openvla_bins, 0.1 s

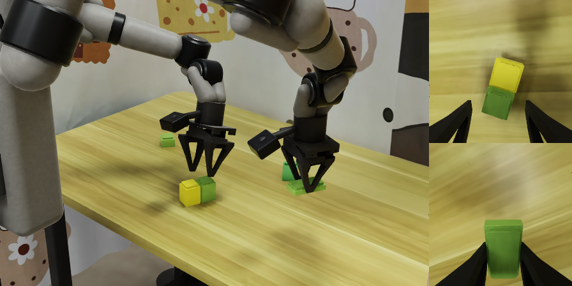R 162 70 1207, -1 91 42, -40 -39 83, 31. L -25 51 1353, -14 98 11, -68 -17 72, 53. Camera 685, 0 -91 -42

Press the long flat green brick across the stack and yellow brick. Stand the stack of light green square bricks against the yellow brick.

128 128 128 128 128 128 0 127 128 129 118 116 126 154
